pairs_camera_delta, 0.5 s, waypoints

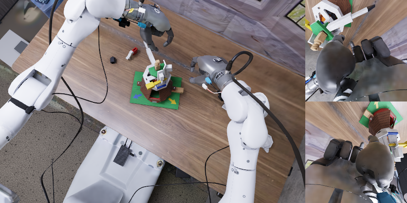R 149 -103 737, -26 20 94, -21 94 -26, 23, tips -35 -150 236, -33 -180 237, -13 -152 139, 9 -147 136, 26 -157 126. L 30 -205 729, 11 50 86, 78 -58 24, 25, tips -35 142 237, -35 175 237, -12 143 142, 9 141 144, 23 151 131. Camera 956, 0 -23 -97

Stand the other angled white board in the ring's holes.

R: position x=+149 y=+68 z=+97 rotation rx=-3.3 ry=+13.7 rz=+8.0 grip=+3 thumb thumb_x=+0 thumb_y=-1 thumb_z=+0 index index_x=+0 index_y=+1 index_z=+0 | L: position x=-32 y=+24 z=+5 rotation rx=-0.4 ry=+11.5 rz=+16.3 grip=+4 thumb thumb_x=+0 thumb_y=+0 thumb_z=+0 index index_x=+0 index_y=-1 index_z=+0 middle middle_x=+0 middle_y=+0 middle_z=+0
